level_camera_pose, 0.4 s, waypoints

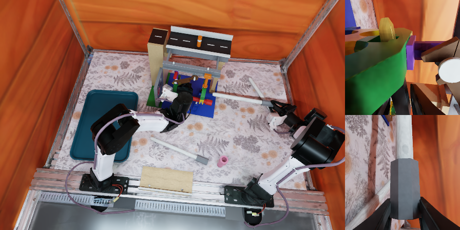R 482 839 505, -49 21 85, 5 -96 26, 28. L 75 772 564, 21 18 96, 7 -98 17, 23. Camera 940, 1 88 47, 100 -2 0
R620710376451521585505404526028 L519693391521518596507402517023

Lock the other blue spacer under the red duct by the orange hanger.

R620710376451520585505404526000 L516692381518519597516402516040
